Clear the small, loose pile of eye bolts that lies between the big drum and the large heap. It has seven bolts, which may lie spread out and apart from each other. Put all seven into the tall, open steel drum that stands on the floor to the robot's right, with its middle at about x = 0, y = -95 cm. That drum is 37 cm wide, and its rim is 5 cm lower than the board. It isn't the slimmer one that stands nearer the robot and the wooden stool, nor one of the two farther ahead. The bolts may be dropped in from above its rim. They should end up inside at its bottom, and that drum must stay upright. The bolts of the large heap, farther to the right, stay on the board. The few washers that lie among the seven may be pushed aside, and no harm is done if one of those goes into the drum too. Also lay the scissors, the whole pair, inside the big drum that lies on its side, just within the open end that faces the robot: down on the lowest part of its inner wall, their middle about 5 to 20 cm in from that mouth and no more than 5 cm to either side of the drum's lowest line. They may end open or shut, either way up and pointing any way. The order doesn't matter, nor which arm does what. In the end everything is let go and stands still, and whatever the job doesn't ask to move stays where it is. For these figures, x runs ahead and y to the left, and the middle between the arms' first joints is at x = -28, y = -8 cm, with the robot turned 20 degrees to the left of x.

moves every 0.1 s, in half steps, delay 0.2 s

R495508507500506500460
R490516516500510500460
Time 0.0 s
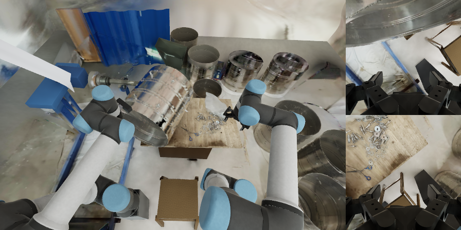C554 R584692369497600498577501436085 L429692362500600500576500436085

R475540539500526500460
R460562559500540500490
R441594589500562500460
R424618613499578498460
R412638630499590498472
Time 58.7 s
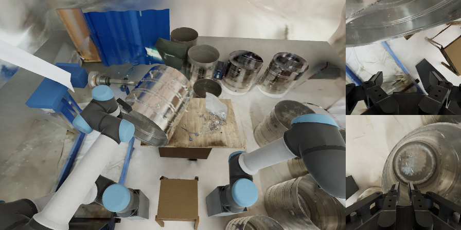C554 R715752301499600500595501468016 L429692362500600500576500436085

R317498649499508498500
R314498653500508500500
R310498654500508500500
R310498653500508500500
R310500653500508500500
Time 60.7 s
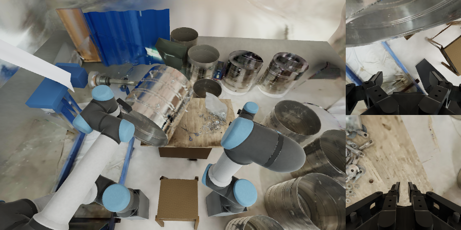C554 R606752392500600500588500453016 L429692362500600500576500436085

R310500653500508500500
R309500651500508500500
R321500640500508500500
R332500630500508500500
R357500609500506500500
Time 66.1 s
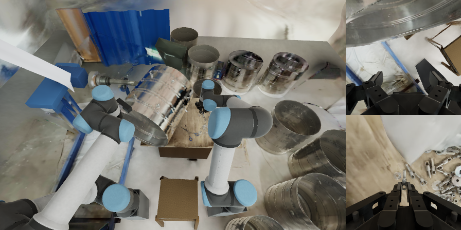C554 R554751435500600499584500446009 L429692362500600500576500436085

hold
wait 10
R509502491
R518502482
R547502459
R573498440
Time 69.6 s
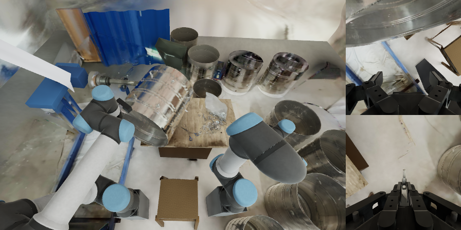C554 R649751357500600500584500446009 L429692362500600500576500436085

R687498340
R687500340
R689500339
R689500339
R687500340
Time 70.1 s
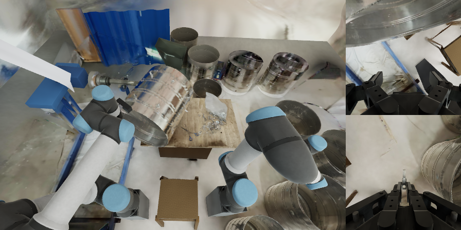C554 R676752334499600500584500446009 L429692362500600500576500436085

R685500341
R672500350
R659498360
R636498381
R615498398
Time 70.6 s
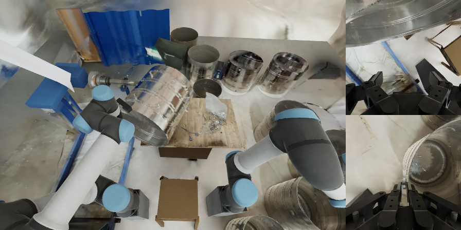C554 R704752311500600500584500446009 L429692362500600500576500436085

R587498422500500500514
R565500442500500500509
R542498462500500500509
R526498476500500500509
R514498487500500500506
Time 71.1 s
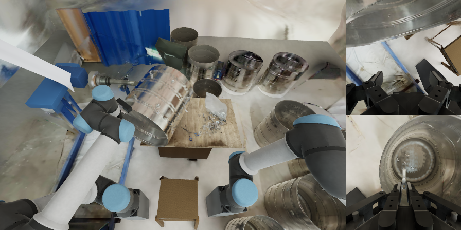C554 R720752297500600500584500446010 L429692362500600500576500436085

R507498492
R504498494
R502498495
R503498496
hold
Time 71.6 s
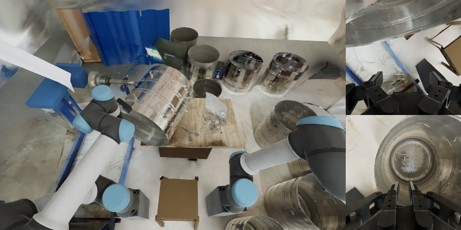C554 R722752295500600500584500446018 L429692362500600500576500436085

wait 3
R489500510
R479500517500496500500
R450500540500494500500
R426500563500490500500
R390498594500486500500
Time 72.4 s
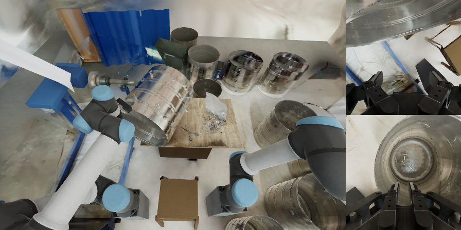C554 R721752296500600500584500446018 L429692362500600500576500436085

R361498617499482498500
R339498636499480498500
R324498646499478498500
R316498652499476498500
R312498654500476500500
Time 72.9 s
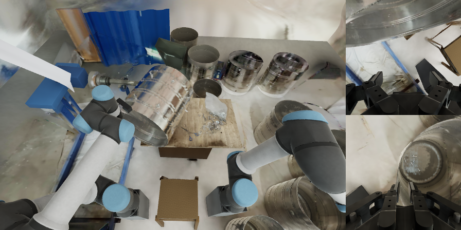C554 R706752309499600500588500452018 L429692362500600500576500436085

R310498654500476500500
R309498655500476500500
R309498655500476500500
R309498655500476500500
R306500654501476497500
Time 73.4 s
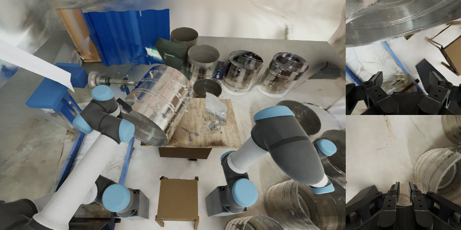C554 R678752333499600500593501464018 L429692362500600500576500436085

R306500654502476499500
R305500653500478500500
R305500653500478500500
R305500653500478500500
R305500653500476500500
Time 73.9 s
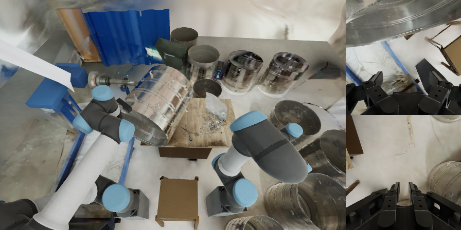C554 R650751356500600500597500475018 L429692362500600500576500436085

R308500653500476500500
R308498653500476500500
R308498653500476500500
R308498653500476500500
R306500654502476499500
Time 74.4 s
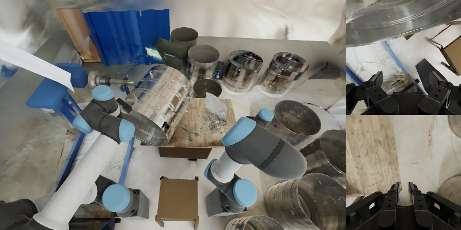C554 R622751379499600500599500487018 L429692362500600500576500436085

R306500654502476499500
R306500654502476499500
R308500653500476500500
R320500643500478500500
R331500633500480500500
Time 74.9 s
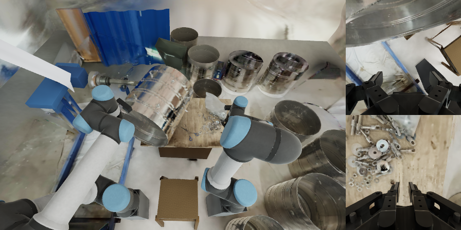C554 R594751403500600500600500500018 L429692362500600500576500436085

R357500612500484500500
R375500596500486500500
R406500572500490500500
R430500552500492500500
R454500533
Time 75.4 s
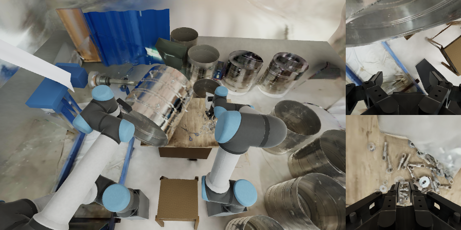C554 R571751422500600500600500509018 L429692362500600500576500436085

R471500518
R485500510
R491500504
R494502501
R496502500
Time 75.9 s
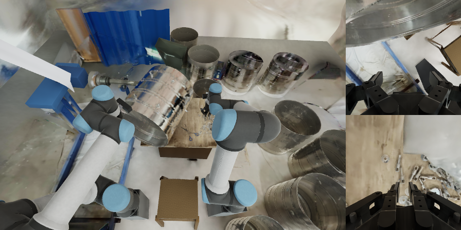C554 R565751427500600500599500512018 L429692362500600500576500436085

hold
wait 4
R501514502500496500500
R499528503500494500500
R497546504500492500500
R496562502500494500500
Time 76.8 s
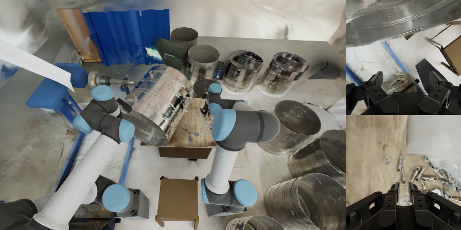C554 R564752428500600500599500513018 L429692362500600500576500436085

R497562499
R499558498
R499546498
R498536496
R498524496
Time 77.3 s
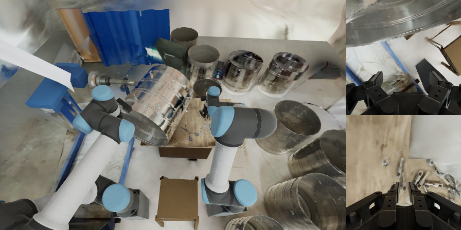C554 R564759428500600501599500515018 L429692362500600500576500436085

R500516496
R500510496
R500506496
R500504496
R501502497
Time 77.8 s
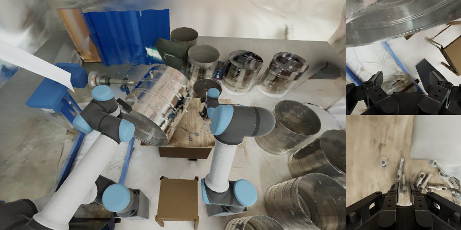C554 R564762428500600501599500515018 L429692362500600500576500436085

R501502497497498499482
R499500498497498499482
R499500498500498500482
hold
R501488502500500500490
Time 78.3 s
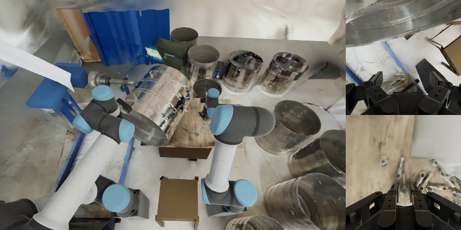C554 R564763428500600500599500516010 L429692362500600500576500436085

R501480502500500500491
R501462502500500500491
R502446504
R500434504
R500428504
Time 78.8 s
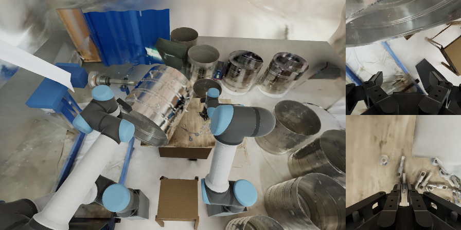C554 R563762427500600499599500516009 L429692362500600500576500436085

R500436504
R500444504
R500460504
R500472504
R500480504
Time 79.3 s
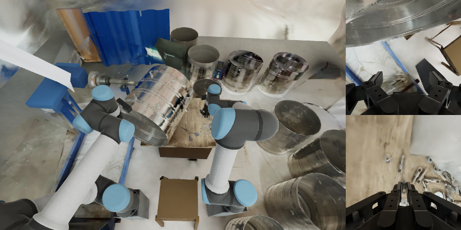C554 R563754427500600499599500517009 L429692362500600500576500436085

R500486504
R501488506
R500490504
R500492504
R501496502
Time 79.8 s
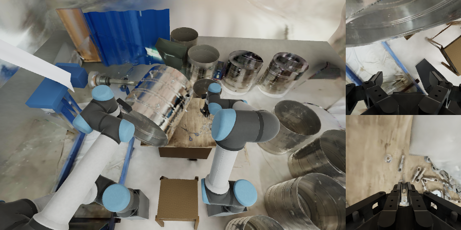C554 R563751428500600499599500517009 L429692362500600500576500436085

hold
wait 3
R509502491
R519502484
R547502459
R574504437
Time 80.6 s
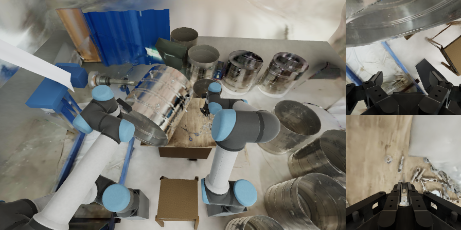C554 R564750428500600500599500516009 L429692362500600500576500436085

R610504406
R638504382
R661504364
R673504352
R680504344
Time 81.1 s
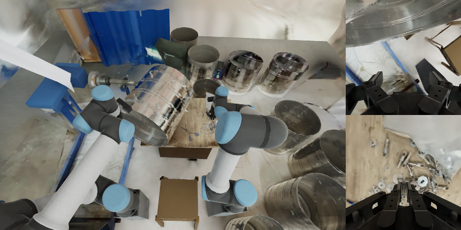C554 R576750418500600500599500516009 L429692362500600500576500436085

R681506341
R682506338
R682506338
R683506337
R683506337
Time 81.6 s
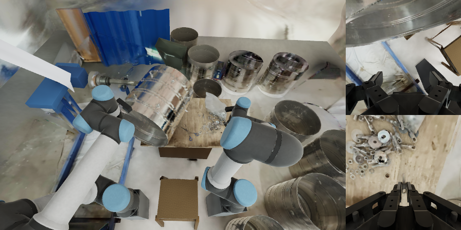C554 R603750396500600500599500516009 L429692362500600500576500436085

R683504337
R682504338
R682504338
R681506337
R681506337
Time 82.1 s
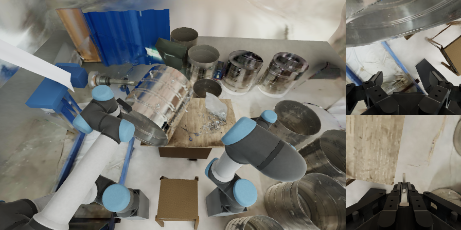C554 R632751372500600500599500516009 L429692362500600500576500436085

R683506336
R683506336
R683504337
R683504337
R686504338
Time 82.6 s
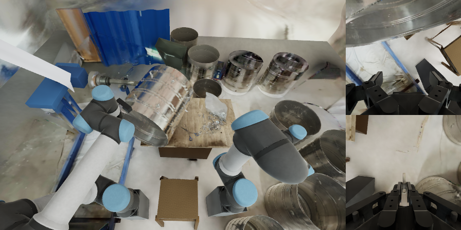C554 R659751349500600500599500516009 L429692362500600500576500436085

R686504338
R686504338
R686506338
R684506339
R671506348
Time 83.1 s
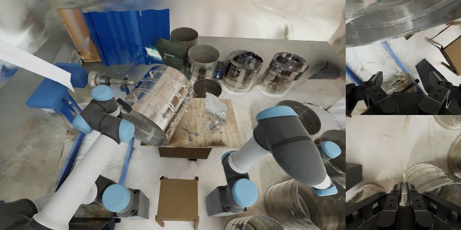C554 R687751325500600500599500516009 L429692362500600500576500436085

R660506358
R635506379
R617506397
R587506422501500502514
R563506443501500502513
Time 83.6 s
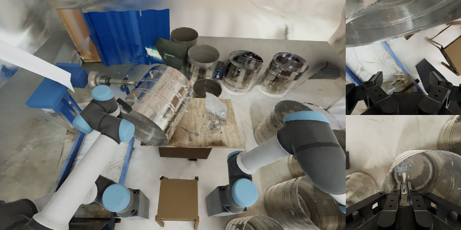C554 R713751304500600500599500516009 L429692362500600500576500436085

R540506463501500502513
R523506478501500502513
R512506488500500500510
R505506493
R500506496
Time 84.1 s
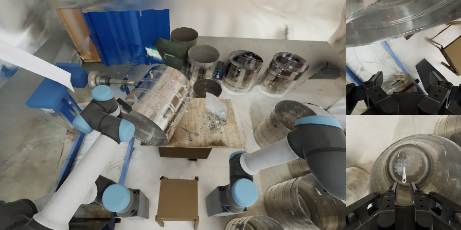C554 R722751296500600500599500516022 L429692362500600500576500436085

R499504498
hold
hold
hold
hold
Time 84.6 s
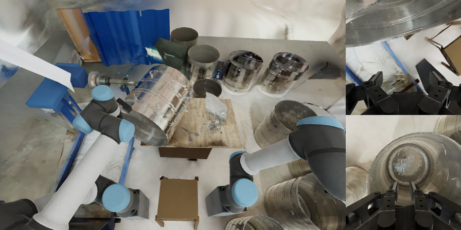C554 R723752295500600500599500516022 L429692362500600500576500436085

hold
hold
R489498510
R480498519500502500500
R452498543501504502500
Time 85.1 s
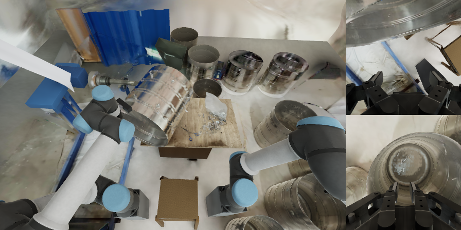C554 R722752295500600500599500516022 L429692362500600500576500436085

R427496564503506501500
R389496596503508501500
R361496621504510500500
R337496639504512500500
R322496651504512500500
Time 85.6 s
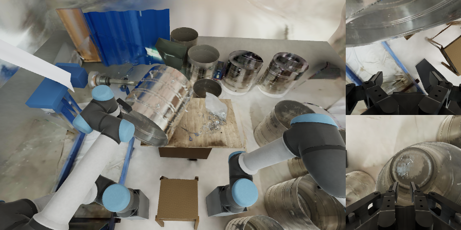C554 R714752302499600501599501514022 L429692362500600500576500436085

R316496656504512500500
R313496660506512499500
R311496661506512499500
R309496662506512499500
R309498660506514499500
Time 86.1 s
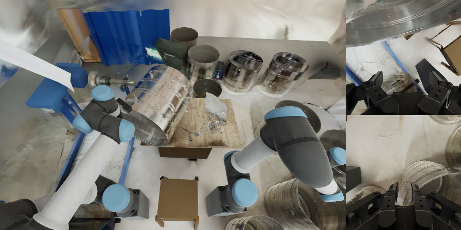C554 R688752324499600503600500508022 L429692362500600500576500436085

R309498660504514500500
R309498660504514500500
R309498660504512500500
R307496661506512499500
R307496661506512499500
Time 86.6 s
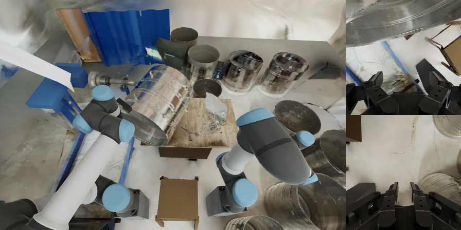C554 R660752349500600506600500501022 L429692362500600500576500436085

R307496661506512499500
R307496661506514499500
R307498661506514499500
R308496662506514499500
R309496664506512499500
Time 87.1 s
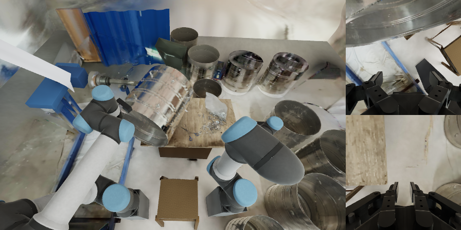C554 R631752373500600509600500494022 L429692362500600500576500436085

R309496664506512499500
R309496664506512499500
R307496665506512499500
R307498665506514499500
R309498664506514499500
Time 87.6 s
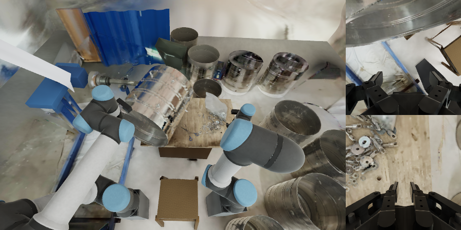C554 R602751397501599511599500488022 L429692362500600500576500436085

R319498655506512499500
R330498645504512500500
R354498624504510500500
R374498606502508499500
R404498582502506499500
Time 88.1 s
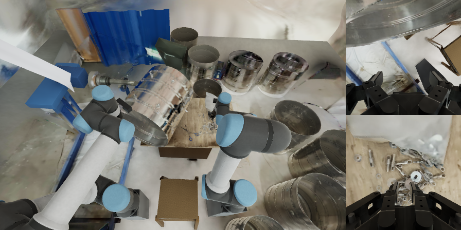C554 R575751420503599514598500481022 L429692362500600500576500436085

R430500561
R455500540
R474500524
R486500513
R493500508
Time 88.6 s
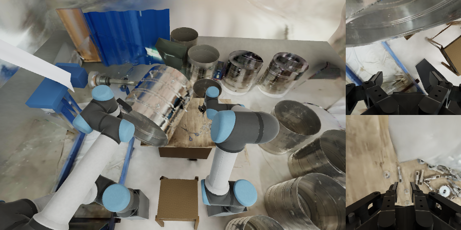C554 R561751432503599515598500478022 L429692362500600500576500436085

R498500505
hold
hold
hold
hold
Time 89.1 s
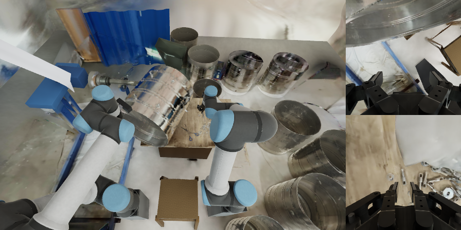C554 R560751433504599515598500478022 L429692362500600500576500436085

hold
R503514501500498500500
R503528501500494500500
R503546505500494500500
R503562507500494500500
R502562508
R501560506
R500548504
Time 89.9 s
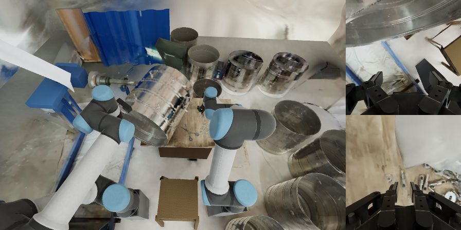C554 R560755434503599515598500480022 L429692362500600500576500436085

R501536502
R500526500
R500516500
R499510498
R499506498
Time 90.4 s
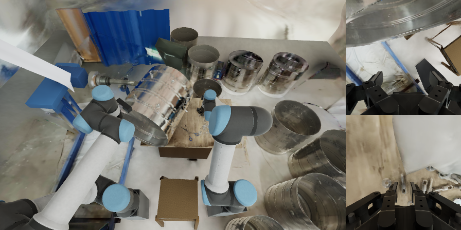C554 R561762435503599515598500481022 L429692362500600500576500436085

R499504498
hold
R499502498500500500478
R499502498500500500478
R499500498500500500478
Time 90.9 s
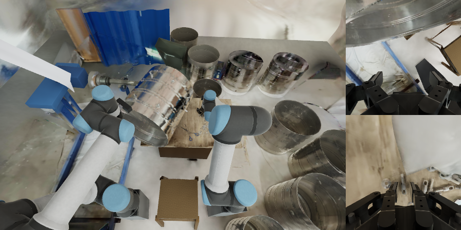C554 R561762435503599515598500481022 L429692362500600500576500436085

hold
R499490498500500500487
R500480496500500500491
R499462494500500500491
R498446492500500500491
